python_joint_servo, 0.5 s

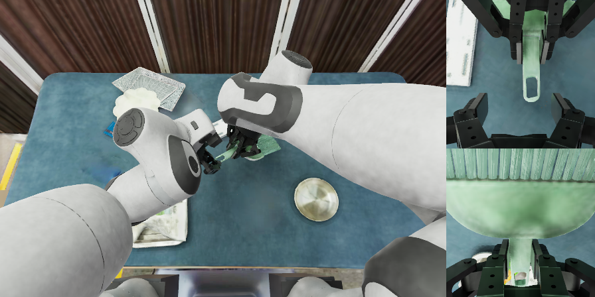R joints 19 4 0 -139 34 131 8, 411 -34 139, -22 36 -91, -86 -51 0, 20. L joints -3 -14 -28 -158 -59 159 35, 388 32 168, 22 -37 -91, -86 -51 0, 61. Camera 108 -7 852, 40 1 -92, -1 -100 -1
right.servo_j([0.329, 0.064, -0.006, -2.422, 0.590, 2.294, 0.138])
right.gripper.move(0.020)
left.servo_j([-0.060, -0.247, -0.490, -2.761, -1.022, 2.776, 0.615])
left.gripper.move(0.061)

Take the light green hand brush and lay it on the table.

right.servo_j([0.266, -0.025, -0.068, -2.564, 0.565, 2.301, 0.018])
right.gripper.move(0.008)
left.servo_j([0.024, -0.264, -0.384, -2.764, -0.943, 2.691, 0.742])
left.gripper.move(0.066)
